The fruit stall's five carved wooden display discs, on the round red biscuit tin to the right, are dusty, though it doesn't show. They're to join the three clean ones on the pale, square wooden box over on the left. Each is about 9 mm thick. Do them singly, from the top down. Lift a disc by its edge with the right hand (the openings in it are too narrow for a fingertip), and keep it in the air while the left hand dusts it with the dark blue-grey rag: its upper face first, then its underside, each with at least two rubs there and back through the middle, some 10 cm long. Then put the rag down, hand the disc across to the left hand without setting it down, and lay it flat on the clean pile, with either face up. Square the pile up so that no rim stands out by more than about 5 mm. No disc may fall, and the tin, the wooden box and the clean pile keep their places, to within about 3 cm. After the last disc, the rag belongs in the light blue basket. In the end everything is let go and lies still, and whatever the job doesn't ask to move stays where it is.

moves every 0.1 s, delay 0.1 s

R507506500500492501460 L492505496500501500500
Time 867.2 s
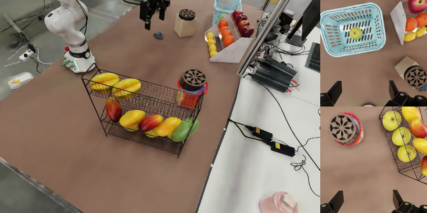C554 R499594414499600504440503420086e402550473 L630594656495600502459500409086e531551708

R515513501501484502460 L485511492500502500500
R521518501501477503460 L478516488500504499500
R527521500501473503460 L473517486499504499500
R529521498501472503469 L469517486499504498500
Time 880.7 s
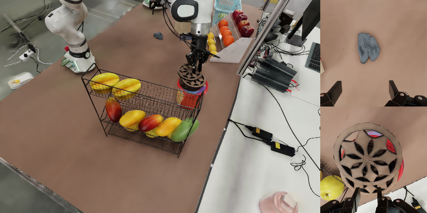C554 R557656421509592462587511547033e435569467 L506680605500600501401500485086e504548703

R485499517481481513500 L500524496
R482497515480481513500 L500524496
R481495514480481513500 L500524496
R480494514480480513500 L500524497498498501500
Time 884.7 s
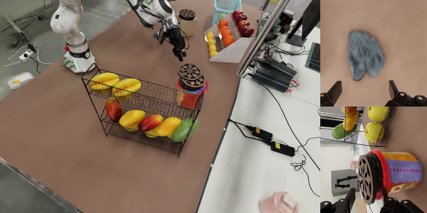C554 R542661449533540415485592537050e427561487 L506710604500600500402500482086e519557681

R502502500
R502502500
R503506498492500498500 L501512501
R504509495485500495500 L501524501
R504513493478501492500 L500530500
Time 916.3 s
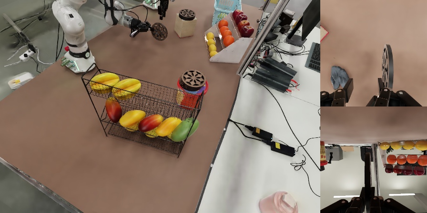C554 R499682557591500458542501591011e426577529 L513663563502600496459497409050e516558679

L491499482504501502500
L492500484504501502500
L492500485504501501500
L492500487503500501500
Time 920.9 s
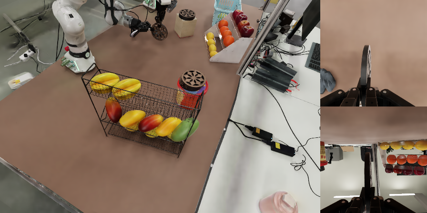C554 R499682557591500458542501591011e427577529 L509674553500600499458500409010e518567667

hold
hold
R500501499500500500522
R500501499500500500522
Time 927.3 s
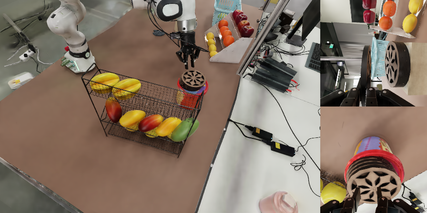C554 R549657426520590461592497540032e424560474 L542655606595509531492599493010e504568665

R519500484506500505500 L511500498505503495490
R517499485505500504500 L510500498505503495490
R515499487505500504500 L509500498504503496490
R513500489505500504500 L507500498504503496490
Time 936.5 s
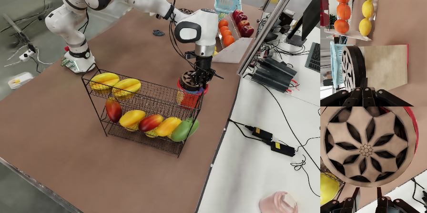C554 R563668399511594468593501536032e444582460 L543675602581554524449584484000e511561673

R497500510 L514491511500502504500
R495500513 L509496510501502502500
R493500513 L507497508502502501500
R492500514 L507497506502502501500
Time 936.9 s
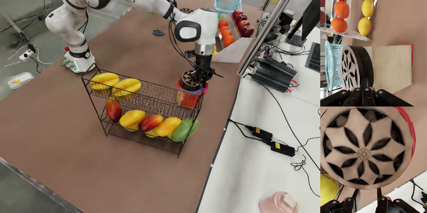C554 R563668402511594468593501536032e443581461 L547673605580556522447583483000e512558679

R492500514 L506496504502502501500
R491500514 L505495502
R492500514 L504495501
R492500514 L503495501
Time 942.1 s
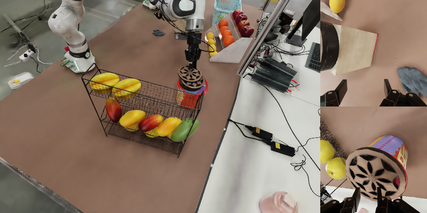C554 R553659431506579439563545564032e435567477 L523682603550583527435556448080e511556681

R484497515482478515500 L476517513486486513506
R484497515482479515500 L476518514486486513500
R485497515482479515518 L477518514486486512500
R486498515482478515518 L479519514486486512500
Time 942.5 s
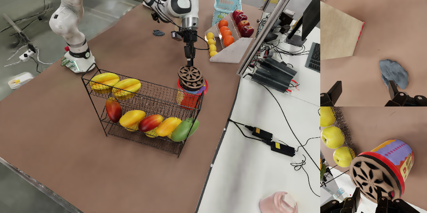C554 R550660436509569428543562565036e433566481 L514688603533592522437539432086e512555683

R486499515482478515514 L480520513486486512500
R486500516482478515505 L481521513487485512500
R486500516482478515500 L482523513487485512500
R486501516482478515500 L483524512487485512500
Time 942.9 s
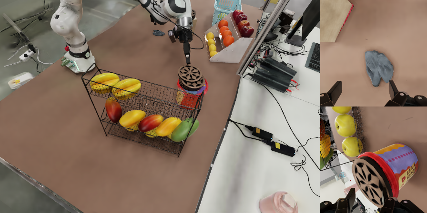C554 R548661441516558420521577560050e432564485 L507696604517598514445521419086e512554685

R487502515483479514500 L485523511487486512500
R488502513484481513500 L487521511488487511500
R490501510487484511500 L490518510490490509500
R491500508489486509500 L491515509493493505500
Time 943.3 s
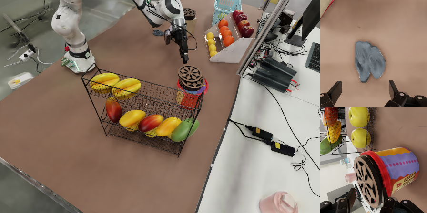C554 R546663446524549416502586550050e431564487 L502703605503600504455505411086e514554685

R493499506490488508500 L491513508495496503500
R493498504492490507500 L492511506497498502500
R494498504492491506500 L493510505
R495498504493492506500 L493509505
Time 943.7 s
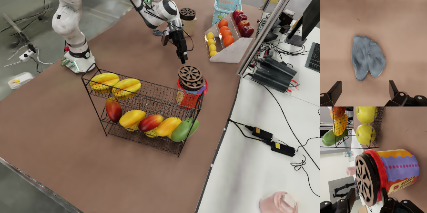C554 R545664447528544415494589545050e430563488 L500706606500600502459502409086e515555684

R495498505493492506500 L494509505
R495498505493492506500 L494509504498501499500
R496498504494493505500 L496507504
R496497502496494504500 L498505504
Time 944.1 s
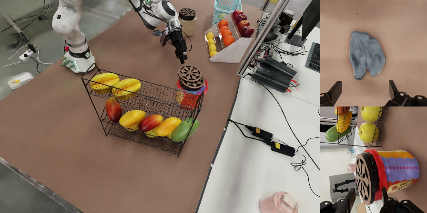C554 R544664448530542414489591540050e430563489 L498708606499600502459501409086e516556682

R497496501497495503500 L500503503
R497496500497496502500 L501501503
R497496500497496502500 L501500503
R497498501498497502500 L501500503
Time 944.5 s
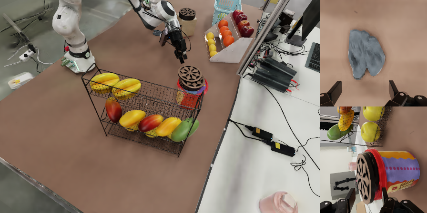C554 R544664448532541414487591538050e429563489 L498709606500600501459501409086e516557681

R498499501 L501500504
L501499503
L501498502
R502501500 L501497501
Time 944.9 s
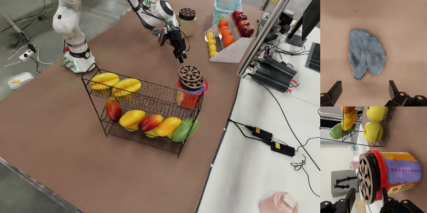C554 R543663448532540414485592537050e429562489 L498710607500600500458500409086e516556681

R502502500 L502497500
R502502501 L501497500
R502502501 L501498500
R502502501
R501501500
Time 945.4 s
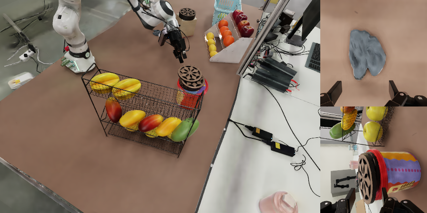C554 R543663449533540414485592537050e428562489 L498709607500600500458500409086e515556682

hold
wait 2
R502505497493500497500 L501512498500499500500
R503508495485500494500 L502523496500498500500
R503513493479501491500 L502529495
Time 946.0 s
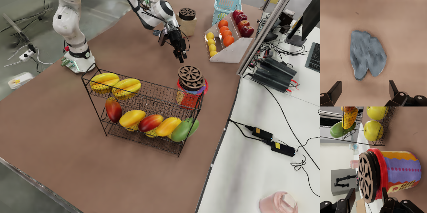C554 R544663448534536413485593533050e430563490 L499710607502600500459500409086e516557681

R502518494475502489500 L500533495
R503519496474501488500 L504527491
R506517496473501487500 L509520486
R511509489481501489500 L515513481
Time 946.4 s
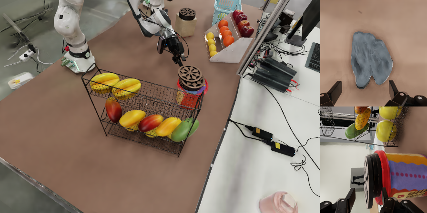C554 R542668446537512408492599510050e437570494 L501716608502600500460501408086e517559677

R515503482488501492500 L519509478
R515497481494501494500 L519507480
R513492482496502495500 L518508483
R509493489498501495500 L513508487501502502500
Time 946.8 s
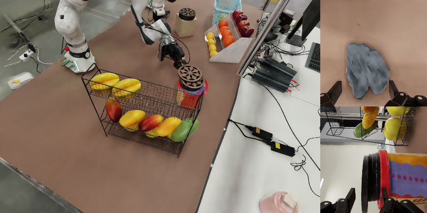C554 R545669441537502407496600500050e443576496 L506717604502600499461500408086e519561675

R506497495499501496500 L508508490501502502500
R505501498499501497500 L504508492501502502500
R504502499 L502507493501502502500
R504502499 L502507493501502502500
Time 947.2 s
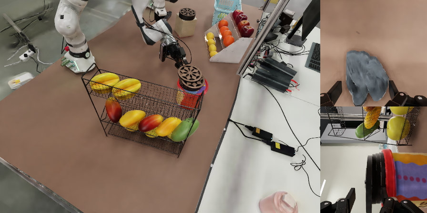C554 R546668439537501407497600500050e443577495 L508717603502600499462500408086e520561675

R503502498 L502507493501502502500
R503502498 L501507494
R501501498 L500505496
R501500499499500498460 L498503498501501501460
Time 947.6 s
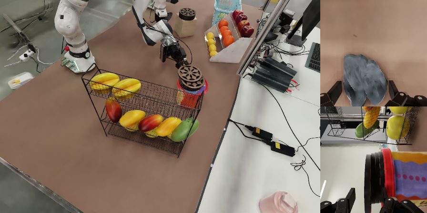C554 R547669439536500407499600500050e444577495 L509719601501600499460499408086e521562673

R500499501499500499460 L497500499501500501460
R499499501500500500460 L498498501501500500460
R499499501500500500463 L498499501500500500460
R499499501500500500473 L499499503501500500460
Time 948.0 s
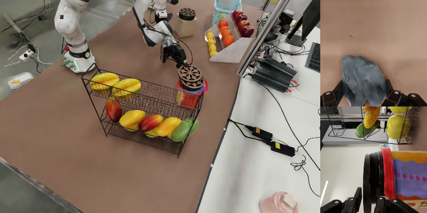C554 R547669439536499407500600499018e445578495 L508719601500600499459499409075e522563673

R499499500500500500482 L500499502501500500460
R499500500501500501489 L501498502
R499500500501500501489 L501498502
R499500500501500501489 L501498501
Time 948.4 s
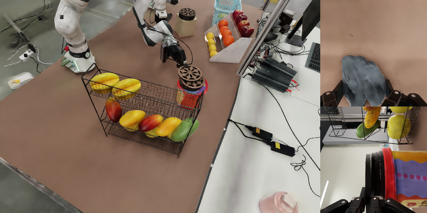C554 R547669439536499407500600499011e445578495 L508719601500600500459500409075e522563672

L501499501
hold
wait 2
R498495501 L501484501
R498489502 L501469501
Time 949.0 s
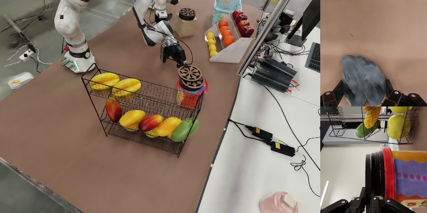C554 R547669439536499407500600499011e445578495 L508719601500600501460500409075e522563673

R498488502 L501468500
R492486515 L502463500
R486485527 L502462503
R481485536 L502463505
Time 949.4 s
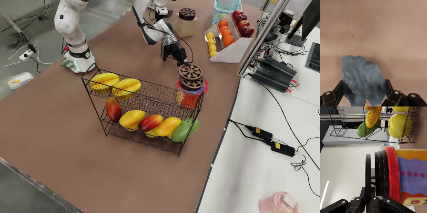C554 R548666442537500407501600500011e443576496 L508710600499600501460501408075e520559679

R476486543499499501490 L503462507
R472487546498497501490 L503461507
R471489545498496501490 L504462507
R470492543498495500490 L504462506
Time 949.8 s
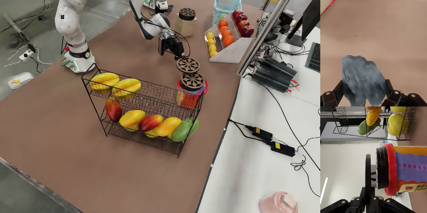C554 R544664455541501409499600501011e439573499 L507699600498600501459501409075e516554686

R469493542498494499490 L504462506
R470494540498494498490 L505463505
R470496540499493498490 L506465502
R471497541499493498490 L506467499
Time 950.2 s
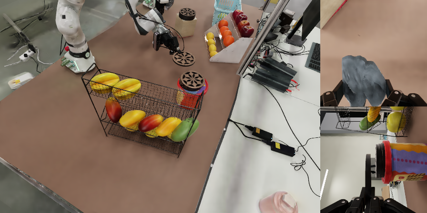C554 R538665467548501412498600500011e436570502 L507690600498600501459501409075e512551693

R472497540499493498490 L506470497
R473499540498493497490 L507473492
R473501540498492497490 L508476487
R474503539499493497490 L508478484
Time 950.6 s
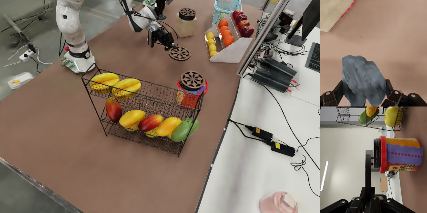C554 R532667482556502417497600500011e432568506 L509681600500600501459501409075e508549698

R474503539499492497490 L508482480
R475503540499492497490 L509484478
R476502539499492497490 L510487476
R477502539498492497490 L511492473
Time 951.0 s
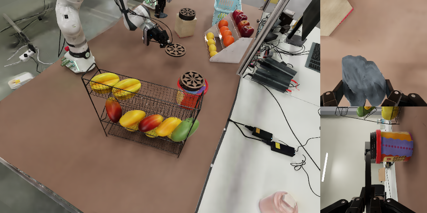C554 R526671495564502423497600501011e430568510 L510676595500600500459500409075e508549698

R477503540498492497490 L512497471
R478504539498493497490 L513500470
R478505539499493496490 L514503469
R478507540499493496490 L515504468
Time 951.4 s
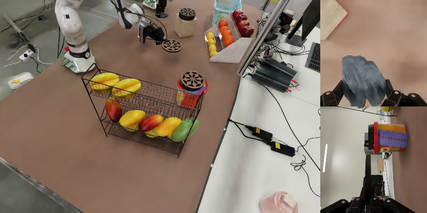C554 R520673508571502430497600500011e428568513 L511674589499600500458500409075e511550695

R478509539499493497490 L515505468
R478510539498493497490 L515506468
R478510540498493497490 L515506468500499498490
R479510539499493496490 L514507468
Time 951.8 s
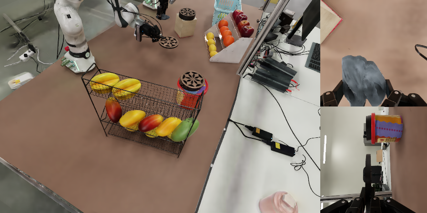C554 R515676520578503437497600500011e427569518 L514674583498600500457500410075e515553690

R479510540499492496490 L514507468
R479510540499492496490 L514507467500498498490
R481510540499492496490 L514507468500497498490
R481508541499492496490 L513507467500497498490
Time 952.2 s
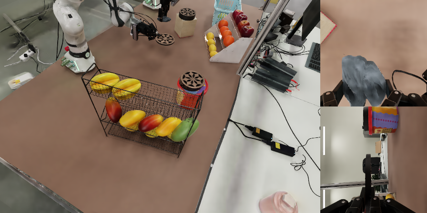C554 R508680533583503444497600500011e426571522 L516674576498600500457499410075e519555684

R483507543499492496490 L513508467500497498490
R485505542499492496490 L512508468499498497490
R490503532499494496490 L511508474499498497490
R492501527499495496490 L509507481500498497490
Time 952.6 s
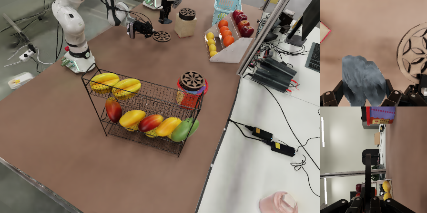C554 R503682544587503451497600500011e424573526 L518675570497600500457499410075e522558680

R494500523499496496490 L507506487500498497490
R495500522499496496490 L507505489500498497490
R495499521499497496490 L507505491500498496490
R496499518499497496490 L507505491500498496490
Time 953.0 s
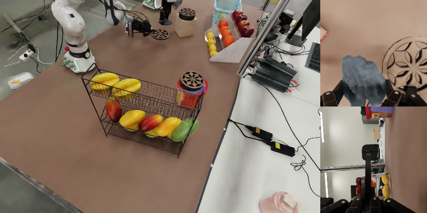C554 R500682550589503455497600501011e423574528 L519675568497600500457499410075e523560678

R497499516498497496490 L505505493500498497490
R498499514498498496490 L503504495
R498499513498498496490 L502502497
R497499513498498496490 L502500499
